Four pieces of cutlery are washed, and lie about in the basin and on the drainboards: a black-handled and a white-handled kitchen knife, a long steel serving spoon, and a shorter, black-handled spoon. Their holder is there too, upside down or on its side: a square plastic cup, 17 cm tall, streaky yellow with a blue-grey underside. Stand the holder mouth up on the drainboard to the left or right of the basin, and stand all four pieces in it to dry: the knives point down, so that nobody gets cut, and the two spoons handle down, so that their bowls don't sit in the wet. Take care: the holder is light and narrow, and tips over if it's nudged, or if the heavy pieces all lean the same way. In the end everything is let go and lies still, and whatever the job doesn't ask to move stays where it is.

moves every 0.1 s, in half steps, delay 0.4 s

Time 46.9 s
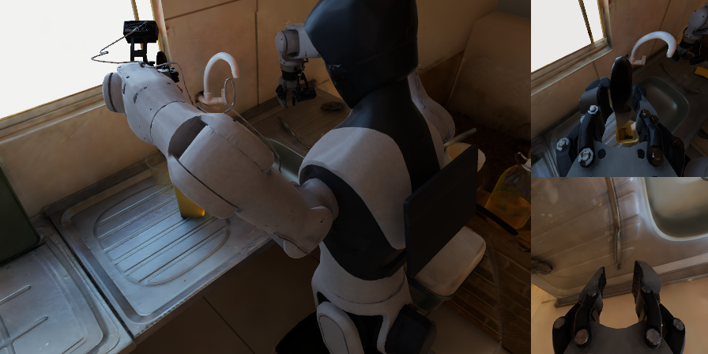C541 R520697574500600499408500461038e578616522 L436613473494530595600498507029e486586348

hold
L499512496
L499528490499498498490
L498560492
L499580496
L501596497
L502596499
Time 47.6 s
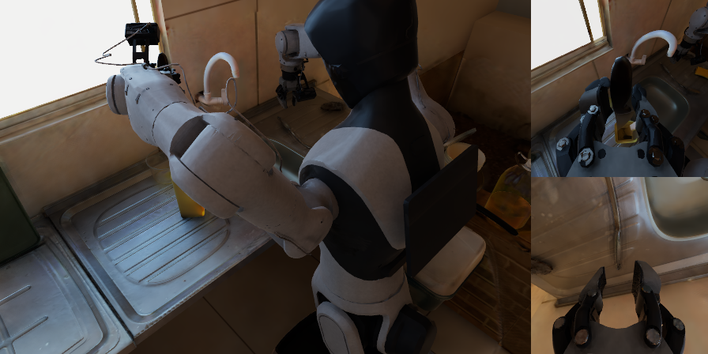C541 R520697574500600499408500461038e578616522 L436614473493530595600498508029e486586348

L504596499e455530497
L504596499e451532498
L503588501
L503584503
L500570508
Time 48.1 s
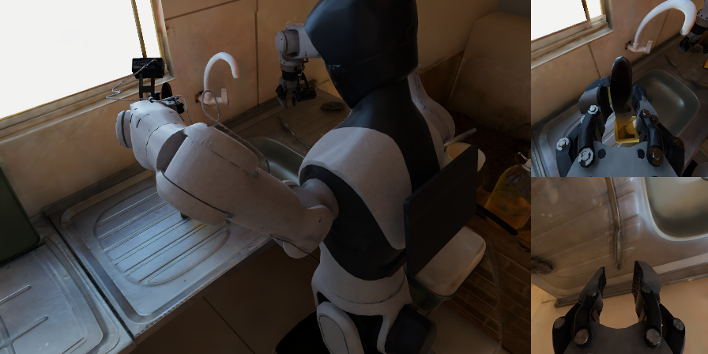C541 R520697574500600499408500461038e578616522 L436634472493530595600498508029e480589348

L501556510
L502538512
L500528513
L500512506
L501504502
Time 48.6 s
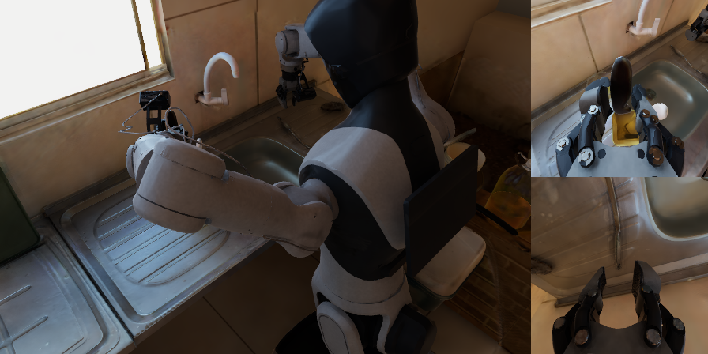C541 R520697574500600499408500461038e578616522 L436654473493531595600498508029e470595350

hold
hold
R500522500 L500500500503500501534
R500544500 L500500500503500501534
R503568497 L503494476499500498529
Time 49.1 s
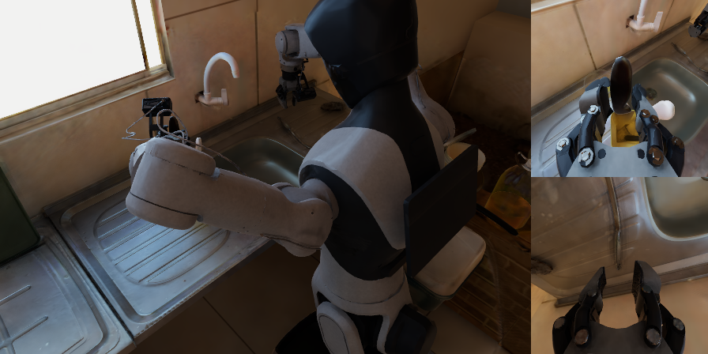C541 R520697574500600499408500461038e578616522 L436659474493531595600497508029e467597352

R501578497 L505486450497500499511
R501566496 L523464447497498499500
R501552496 L542448453497496499500
R499526498 L562446497500500500500
R501510497 L573452538500502500500
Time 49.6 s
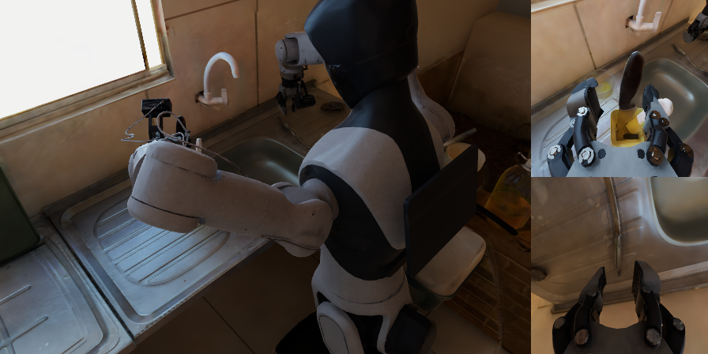C541 R520706574500600500408500461038e577619524 L436658471493530595600496508061e469596350

L583460558501510504500
L586464559507518508500
L572474549509518508500
L558480538509514508500
L532492521504508505500
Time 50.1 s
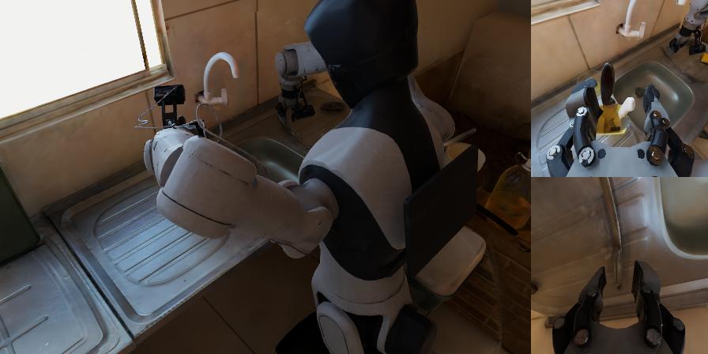C541 R520715574500600499408500461038e577624525 L449646470493531595599495509062e481591344

L513500507
hold
hold
hold
R498510501
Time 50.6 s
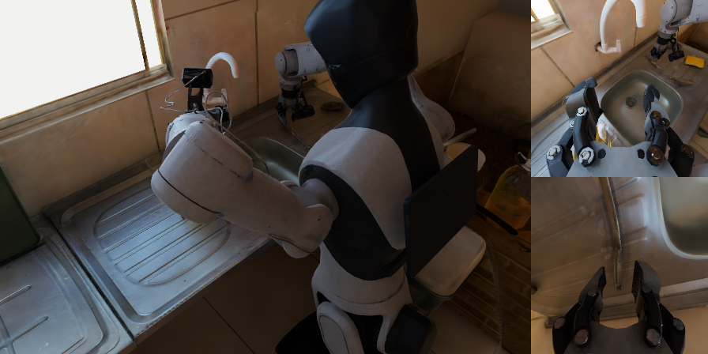C541 R520715574500600499408500461038e577624525 L463641480502526597600500498062e479589349

R498520501
R500532500500502500500
R499534498
R503530497
R502522499
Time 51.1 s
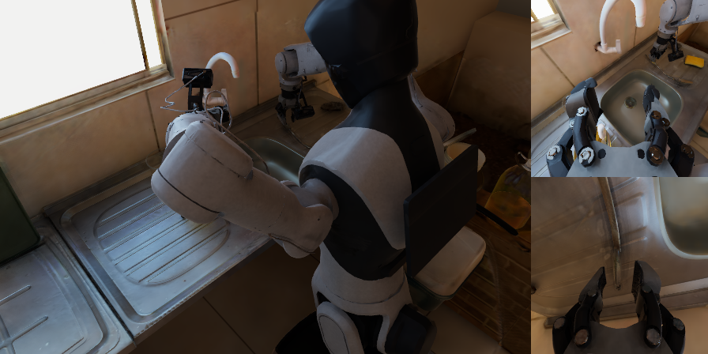C541 R520716574500600500408500461038e577624526 L463641480502526597600500498062e479589349

R502512499499502498462
R500506500500500500462
R500502500500500500475
R500502500500500500487
R502502499500500500487
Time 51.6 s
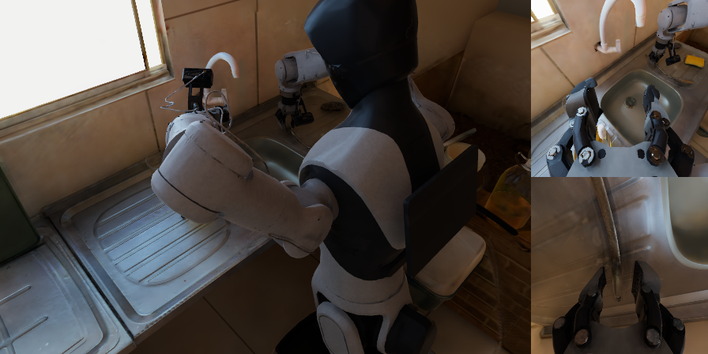C541 R520722574500600500408500461032e576627527 L463641480502526596600500497062e479589349

R502502499500500500487
hold
hold
hold
hold
